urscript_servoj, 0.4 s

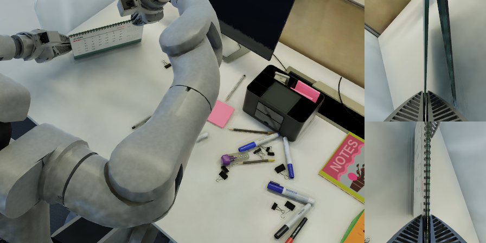R joints 20 4 -117 -38 23 18 40, 653 214 180, 24 53 -81, 51 64 57, 7. L joints 100 66 -4 -109 -15 19 -8, 552 417 62, 80 -9 -60, -52 -62 -60, 3. Camera -159 -395 1074, 50 27 -82, 48 -88 1
servoj([0.3410, 0.0691, -2.0404, -0.6598, 0.4039, 0.3216, 0.6926]) # right
rq_move(240) # right
servoj([1.7432, 1.1537, -0.0656, -1.8983, -0.2659, 0.3354, -0.1328]) # left
rq_move(249) # left

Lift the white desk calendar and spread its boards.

servoj([0.3440, 0.0613, -2.0403, -0.6777, 0.4021, 0.3129, 0.6846]) # right
rq_move(195) # right
rq_move(255) # left
